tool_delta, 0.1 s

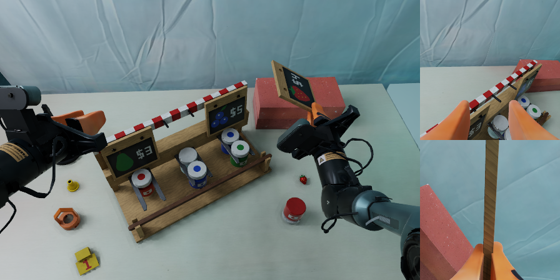R 228 509 458, -1 5 100, 51 -86 5, 7. L -196 386 330, 36 37 86, 93 -26 -27, 35. Camera 746, 0 80 60, 100 0 0

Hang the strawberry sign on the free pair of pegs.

R524498477499499511493 L509522524497495495499
